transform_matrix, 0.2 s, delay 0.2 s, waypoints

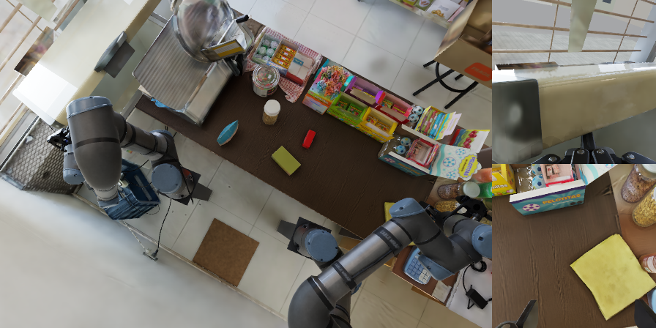R 251 -619 333, 25 -8 -96, -29 -96 0, 87. L 78 848 150, 69 63 -37, 72 -64 25, 1. Camera 12 -10 1330, 15 6 -99, 39 -92 0
right matrix: 0.922 -0.294 0.251 0.251 -0.284 -0.956 -0.075 -0.619 0.262 -0.002 -0.965 0.333; gripper: 0.087
left matrix: 0.080 0.723 0.686 0.078 0.435 -0.645 0.629 0.848 0.897 0.248 -0.366 0.150; gripper: 0.001

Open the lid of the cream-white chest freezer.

right matrix: 0.925 -0.282 0.255 0.251 -0.272 -0.959 -0.076 -0.620 0.266 0.001 -0.964 0.333; gripper: 0.088
left matrix: 0.080 0.725 0.684 0.081 0.422 -0.647 0.635 0.872 0.903 0.238 -0.358 0.197; gripper: 0.000
